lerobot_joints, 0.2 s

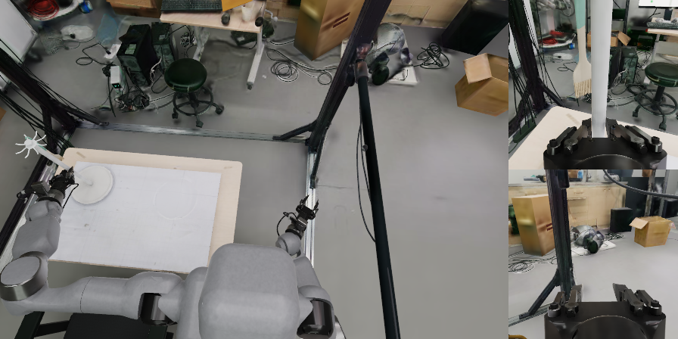R joints -79 69 11 115 28 -13 54, 466 -303 82, 83 -43 -34, -46 -89 0, 44. L joints 54 5 17 -63 -109 -4 16, 472 830 191, 82 29 -49, 34 -94 1, 19. Camera 49 -30 1287, 41 2 -91, 8 -100 2
{"right_j1.pos": -79.2, "right_j2.pos": 69.4, "right_j3.pos": 11.2, "right_j4.pos": 115.0, "right_j5.pos": 28.4, "right_j6.pos": -13.1, "right_j7.pos": 54.4, "right_grip.pos": 50, "left_j1.pos": 53.9, "left_j2.pos": 5.5, "left_j3.pos": 17.1, "left_j4.pos": -63.0, "left_j5.pos": -108.8, "left_j6.pos": -3.9, "left_j7.pos": 15.6, "left_grip.pos": 21}

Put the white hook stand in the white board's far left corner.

{"right_j1.pos": -79.2, "right_j2.pos": 69.4, "right_j3.pos": 11.2, "right_j4.pos": 115.0, "right_j5.pos": 28.4, "right_j6.pos": -13.1, "right_j7.pos": 54.4, "right_grip.pos": 50, "left_j1.pos": 54.2, "left_j2.pos": 5.6, "left_j3.pos": 17.2, "left_j4.pos": -62.9, "left_j5.pos": -108.8, "left_j6.pos": -3.3, "left_j7.pos": 15.4, "left_grip.pos": 0}
